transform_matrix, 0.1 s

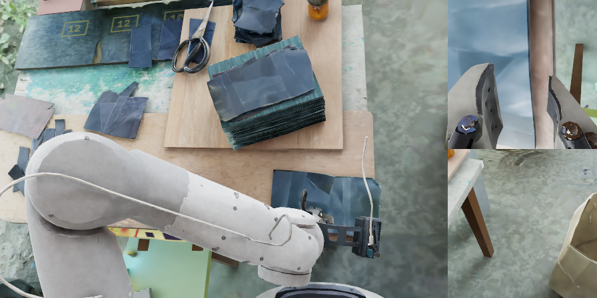R 456 -336 292, 93 27 -24, 28 -96 1, 126. L 277 28 30, 24 -16 -96, -96 9 -26, 31. Camera 149 1 867, 33 26 -91, 8 -97 -25
right matrix: 0.223 0.283 0.933 0.456 0.075 -0.959 0.273 -0.336 0.972 0.009 -0.236 0.292; gripper: 0.126
left matrix: -0.128 -0.961 0.244 0.277 -0.983 0.090 -0.161 0.028 0.133 -0.261 -0.956 0.030; gripper: 0.031

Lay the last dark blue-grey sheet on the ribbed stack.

left matrix: -0.128 -0.961 0.244 0.277 -0.983 0.090 -0.162 0.026 0.134 -0.260 -0.956 0.028; gripper: 0.025
